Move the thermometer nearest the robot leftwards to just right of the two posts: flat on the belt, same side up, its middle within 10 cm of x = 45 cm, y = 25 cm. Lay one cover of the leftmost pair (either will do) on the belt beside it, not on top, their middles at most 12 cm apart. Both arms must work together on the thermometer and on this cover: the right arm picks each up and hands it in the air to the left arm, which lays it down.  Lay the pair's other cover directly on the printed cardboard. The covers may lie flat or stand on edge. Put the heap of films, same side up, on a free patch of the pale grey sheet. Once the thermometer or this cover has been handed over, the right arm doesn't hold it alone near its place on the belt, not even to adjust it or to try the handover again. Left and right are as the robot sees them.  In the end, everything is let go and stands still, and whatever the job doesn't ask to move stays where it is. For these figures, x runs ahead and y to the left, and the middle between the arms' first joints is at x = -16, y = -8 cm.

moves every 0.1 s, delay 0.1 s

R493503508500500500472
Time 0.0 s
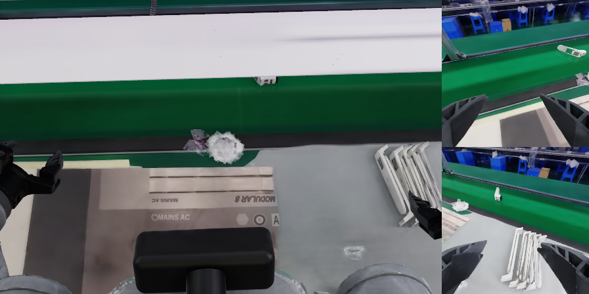C566 R592730335465557575590499543079e571708225 L415730353516557581597504477079e429717230

R486505516499500500472
R470509531498499500484
R461512542498498499500
R452513549498497499500
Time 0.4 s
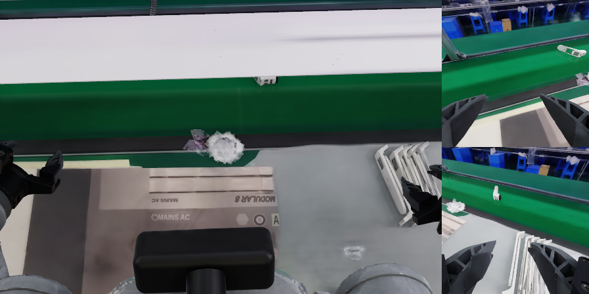C566 R584734346466559573590499543052e572711231 L415730353516557581597504477079e429717230

R452514550498498499500
R450513551498497499500
R451514551498498500500
R451513552498498500500
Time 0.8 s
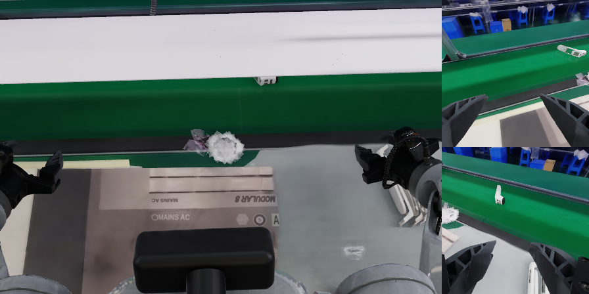C566 R567741366466563570590499544052e573718246 L415730353516557581597504477079e429717230

R451514552498498500500
R451513552498498499500
R451513552498498499500
R451512552498498500500
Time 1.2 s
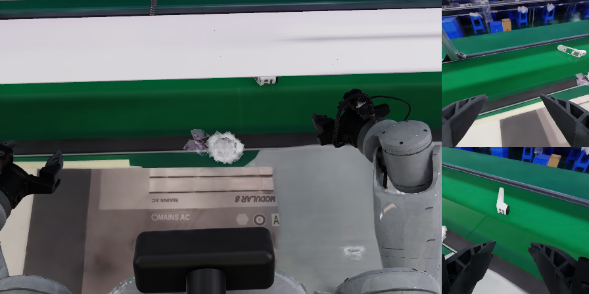C566 R549748386467566567589499545052e569722267 L415730353516557581597504477079e429717230

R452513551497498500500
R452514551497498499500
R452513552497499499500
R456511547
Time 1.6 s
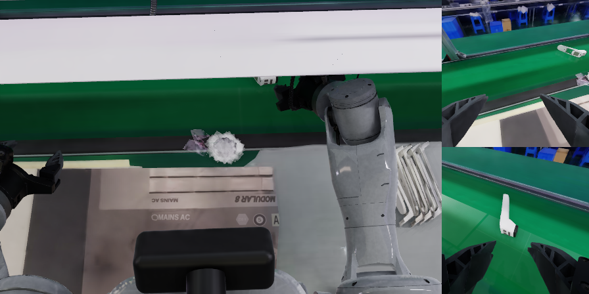C566 R532756406467570564589500546052e559721287 L415730353516557581597504477079e429717230

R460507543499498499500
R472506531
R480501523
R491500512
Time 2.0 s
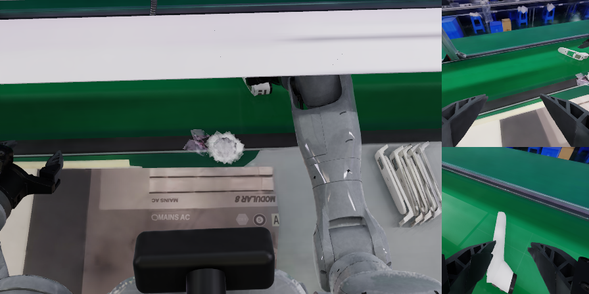C566 R520759419467571562588500547052e551717301 L415730353516557581597504477079e429717230

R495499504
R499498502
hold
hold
